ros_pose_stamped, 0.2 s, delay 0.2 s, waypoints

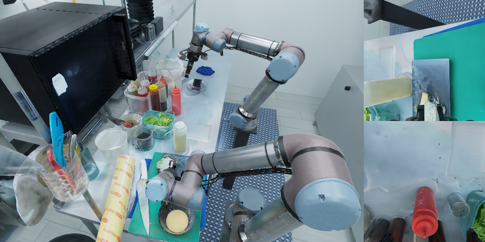R 445 -359 349, 26 2 -96, -8 100 0, 87. L 350 281 187, 4 -71 -70, -4 70 -71, 16. Camera 174 803 1023, 19 -71 -68, -97 -26 0
right_pose: {position: {x: 0.4450, y: -0.3587, z: 0.3491}, orientation: {x: -0.040, y: 0.990, z: 0.006, w: 0.133}}
right_gripper: {position: 0.0870}
left_pose: {position: {x: 0.3504, y: 0.2812, z: 0.1875}, orientation: {x: -0.024, y: 0.923, z: -0.384, w: 0.009}}
left_gripper: {position: 0.0164}

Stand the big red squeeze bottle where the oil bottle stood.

finished: true
